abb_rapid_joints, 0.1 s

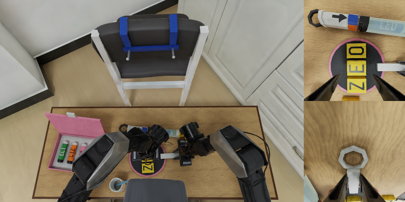R joints 27 133 -67 -3 16 112, 320 -85 313, -3 45 -89, -100 -7 0, 22. L joints -45 138 -96 35 13 -47, 306 44 356, 0 0 -100, 7 -100 0, 67. Camera 160 -1 1276, 41 3 -91, 2 -100 -2
T_ROB_R: MoveAbsJ [26.7,133.1,-66.9,-3.2,15.9,111.8], vmax, fine, tool0;
T_ROB_R: g_MoveTo 22.1;
T_ROB_L: MoveAbsJ [-44.9,138.1,-96.5,35.3,12.9,-46.5], vmax, fine, tool0;
T_ROB_L: g_MoveTo 66.8;

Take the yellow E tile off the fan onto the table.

T_ROB_R: MoveAbsJ [26.5,133.8,-66.9,-3.8,15.3,111.9], vmax, fine, tool0;
T_ROB_R: g_MoveTo 8.8;
T_ROB_L: MoveAbsJ [-44.4,139.0,-96.4,34.0,12.8,-45.8], vmax, fine, tool0;
T_ROB_L: g_MoveTo 67.4;
